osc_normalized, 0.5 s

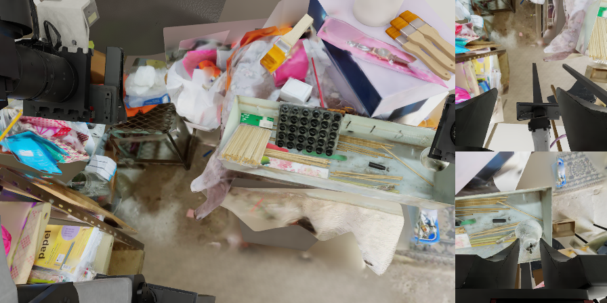R 341 -290 184, 51 -18 -84, -20 -98 9, 30. L 272 280 310, 49 2 -87, 2 -100 -1, 87. Camera 58 0 716, 39 14 -91, 17 -98 -8

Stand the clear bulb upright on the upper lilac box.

[0.120, 0.246, 0.469, 0.018, -0.001, 0.472, 0.63, 0.000, 0.000, 0.000, 0.000, 0.000, 0.000, -1.00]
